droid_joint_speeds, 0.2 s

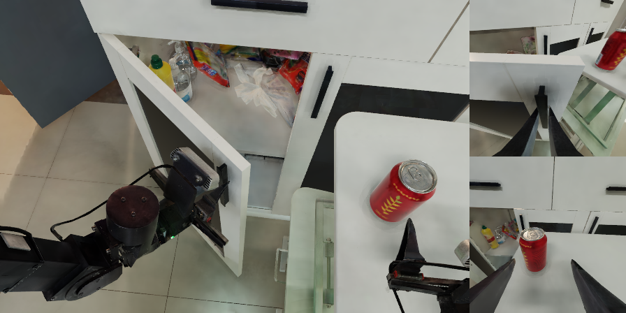R joints 1 4 1 -3 -1 -1, 248 -302 401, 99 1 -16, 2 -100 1, 88. L joints -45 101 28 55 -6 0, 317 14 333, 73 -59 -34, -63 -78 -2, 13. Camera 76 -38 863, 48 6 -87, 11 -99 0

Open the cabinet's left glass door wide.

[0.10, 0.50, 0.42, -0.27, 0.04, 0.01, 0.00, 0.33, -0.44, -0.59, 0.13, 0.70, 0.24, 1.00]
